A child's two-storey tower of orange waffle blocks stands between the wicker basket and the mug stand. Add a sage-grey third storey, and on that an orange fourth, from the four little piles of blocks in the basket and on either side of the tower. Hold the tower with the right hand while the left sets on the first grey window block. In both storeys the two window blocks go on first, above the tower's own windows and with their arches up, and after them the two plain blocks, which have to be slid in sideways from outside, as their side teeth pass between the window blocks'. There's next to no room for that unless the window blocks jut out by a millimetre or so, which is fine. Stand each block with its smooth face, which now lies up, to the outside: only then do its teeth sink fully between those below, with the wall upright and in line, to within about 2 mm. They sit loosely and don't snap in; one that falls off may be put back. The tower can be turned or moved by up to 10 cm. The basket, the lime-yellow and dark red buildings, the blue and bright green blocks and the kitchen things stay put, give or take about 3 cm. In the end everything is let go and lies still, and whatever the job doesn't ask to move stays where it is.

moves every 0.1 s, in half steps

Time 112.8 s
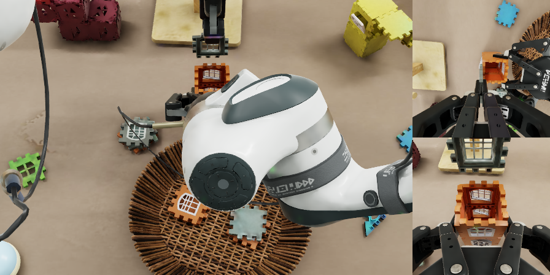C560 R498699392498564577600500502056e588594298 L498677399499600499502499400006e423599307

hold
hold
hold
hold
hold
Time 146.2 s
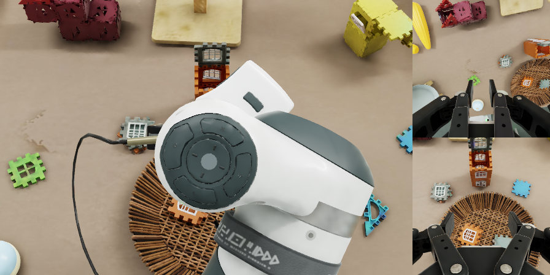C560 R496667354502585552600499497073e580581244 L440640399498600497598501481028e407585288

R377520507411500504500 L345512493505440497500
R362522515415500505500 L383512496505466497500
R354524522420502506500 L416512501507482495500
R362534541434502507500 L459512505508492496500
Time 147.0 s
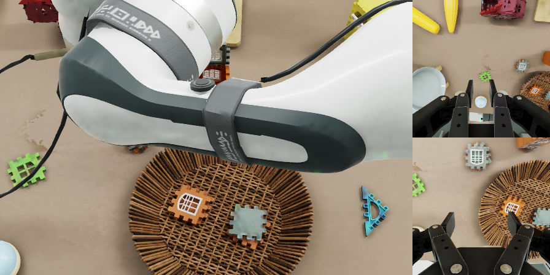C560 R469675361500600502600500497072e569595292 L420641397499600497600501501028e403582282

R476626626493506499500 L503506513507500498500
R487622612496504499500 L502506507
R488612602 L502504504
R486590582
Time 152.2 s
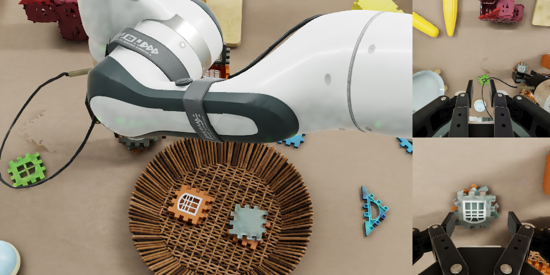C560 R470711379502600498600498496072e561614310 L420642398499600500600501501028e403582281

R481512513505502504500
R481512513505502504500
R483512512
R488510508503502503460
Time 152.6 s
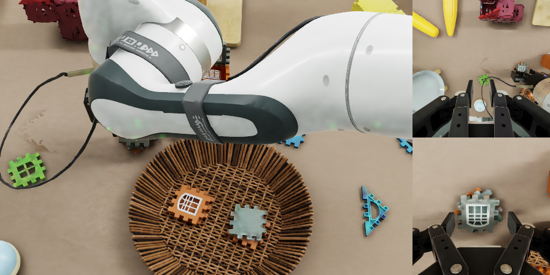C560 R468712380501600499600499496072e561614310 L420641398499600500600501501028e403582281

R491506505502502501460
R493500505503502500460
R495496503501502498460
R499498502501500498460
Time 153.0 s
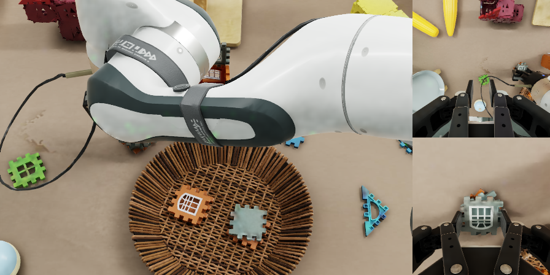C560 R467712380500600500600500496054e560615310 L420641398499600500600501501028e403582281

R499498502500500500460
R499498502500500500460
hold
hold
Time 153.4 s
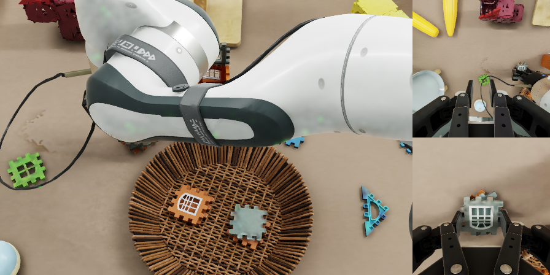C560 R467712381500600500600500495054e560615310 L420641398499600500600501501028e403582281

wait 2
R501490498
R501480498
R504450495
R505424491
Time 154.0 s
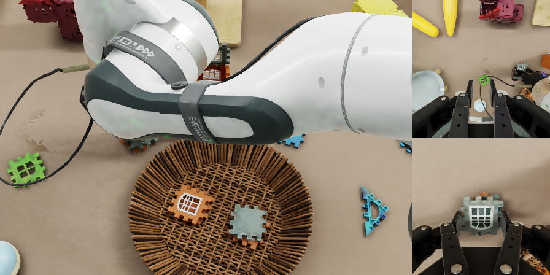C560 R466710382499600501600501495054e560614310 L420641398499600500600501501028e403582281

R508404468 L515500489
R509394445 L528500479
R513408409495506506490 L562500453
R521426385493516515490 L593500429
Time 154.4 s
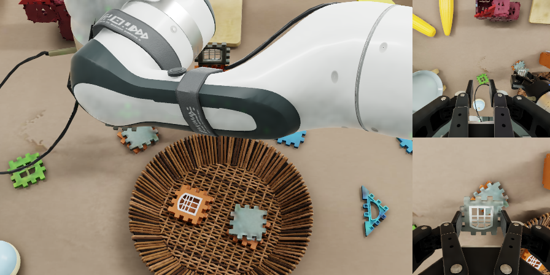C560 R464697377497600502600503494054e562609305 L425641397499600499600501499028e403582279

R537444365489538535490 L622500401
R554454360487556557490 L637500382
R573460378479568566490 L642502374501494498500
R594478412482562550490 L596504403501494498500
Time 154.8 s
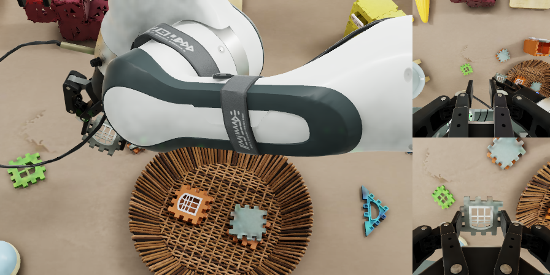C560 R461686362466594495590531468054e573594294 L446640383499600499600501498028e405580272

R597494427480556543490 L592508405503492500500
R586500447485552540490 L554510438503492500500
R573494459480550543490 L577510426501492498500
R569492474480546540490 L558510446503492497500
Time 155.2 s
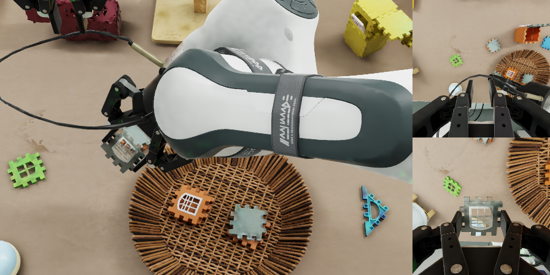C560 R467682355441581494568545442054e580586280 L457640373499600498600501498028e406580266

R567488483473548545490 L585508430504492498500
R559486492475544542490 L560508446504492498500
R560476490455548557490 L583508431504492498500
R561466486437550575490 L599508419504492498500
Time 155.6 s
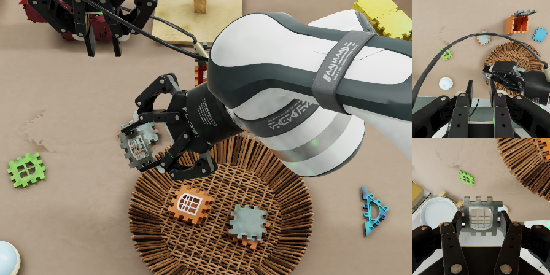C560 R471678354420559496537545419054e582583272 L469640364499600498600501498028e407580264

R566456490421546588490 L601516420504492498500
R569452498415540593490 L594524425504494498500
R564458501423528579490 L561548452504492498500
R551466501432520569490 L535568474505492497500
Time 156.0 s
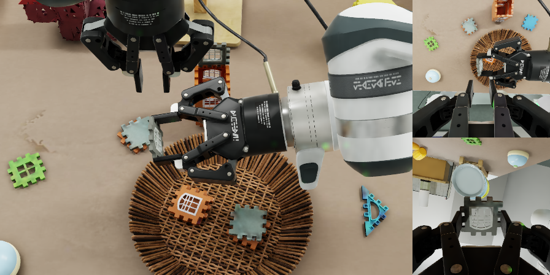C560 R479670353402517496507517402054e585583273 L482643354498600498600502498028e408580262

R533482498453512547490 L513584490505492497500
R521492497468508528490 L504592495505492497500
R514498496480504515490 L503576497505492497500
R512500495489504507490 L504558495505492497500
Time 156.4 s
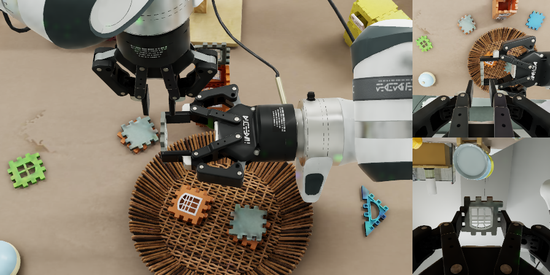C560 R481668353400501497503504400054e589585280 L482654353498600498600502498028e408580261

R513500497492504504490 L507534495505492497500
R513500497493506502490 L507520495505492497500
R514500499493506502490 L508510496505494497500
R514502496494504501490 L507508498505494497500
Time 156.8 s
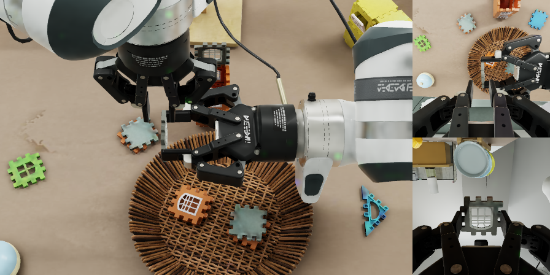C560 R481668354400500498502501400054e589585280 L482657353498600497600502498028e408580261

R511504493 L507508498507494495500
R506502492 L507508498507494495500
R502498494 L504506495505494497500
R499496494 L499504494
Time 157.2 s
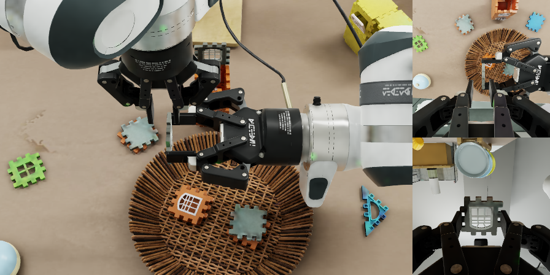C560 R482668353400499499501500400054e589584279 L483658353500600499600500500028e408580260

R498496496 L497500497
hold
hold
hold
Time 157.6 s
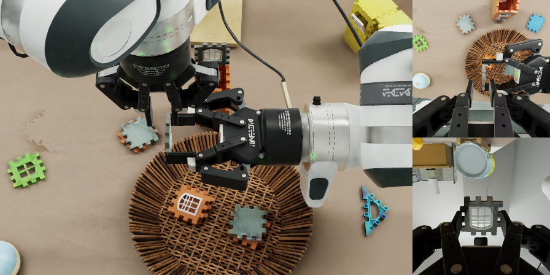C560 R482668353400500498502500400054e588584278 L483658353500600501600500501028e408579259

R500502503
R500502503
R500502503
R500502503
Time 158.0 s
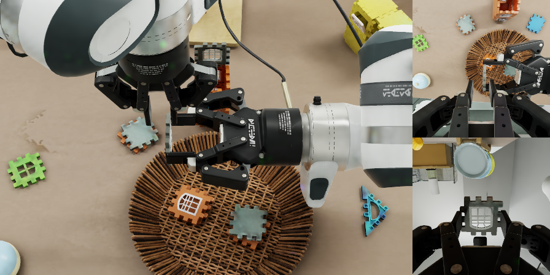C560 R482668353400500499501500400054e588584278 L482658353500600500600500502028e408579259

hold
hold
hold
hold
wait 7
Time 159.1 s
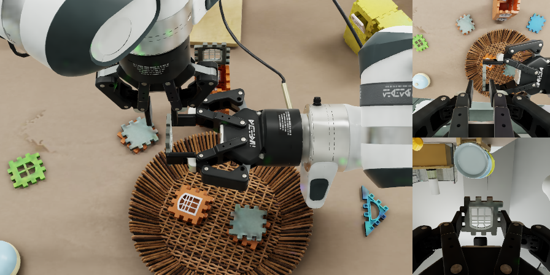C560 R482668353400500499501499400054e589584278 L483658353500600500600500502028e408579259

hold
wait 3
L500508497
L499516494
L499532494
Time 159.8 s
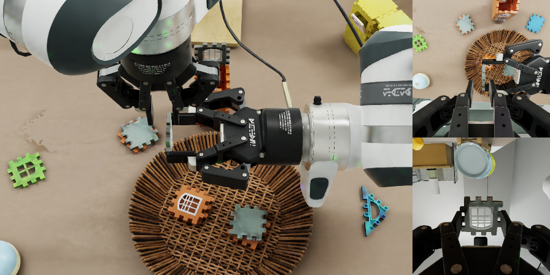C560 R482668353400500499501500400054e589584278 L483658353500600500600500501028e408580260

L499546492
L498550493
L497550495
L497538495
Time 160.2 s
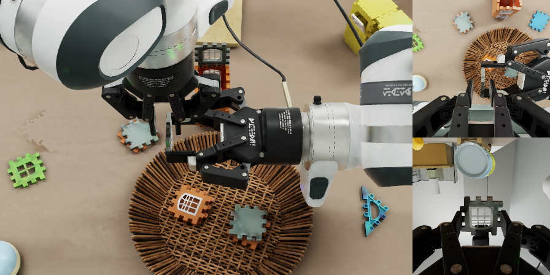C560 R482668353400500499501500400054e589584278 L483664353500600499600500501028e409580261

L495528496
L497516495
L497510495
L497506495
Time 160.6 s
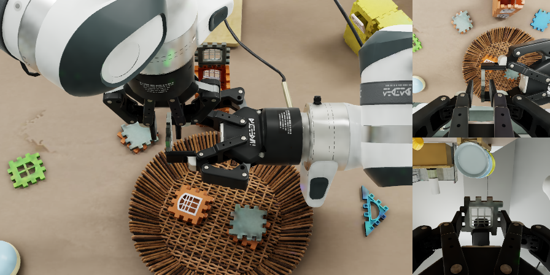C560 R482668353400500499501500400054e589584278 L483666353500600499600500501028e409580261

L495506496
L495506496
L494506495
L495502493500500500472
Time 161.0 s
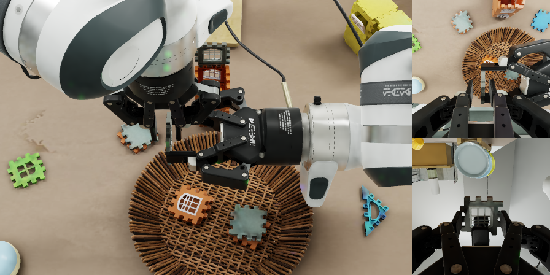C560 R482668353400500499501500400054e589584278 L483667353500600499600500501027e409580261

L497498495500500500472
L497496495500500500474
L495496496502500501490
L494496498502500501494
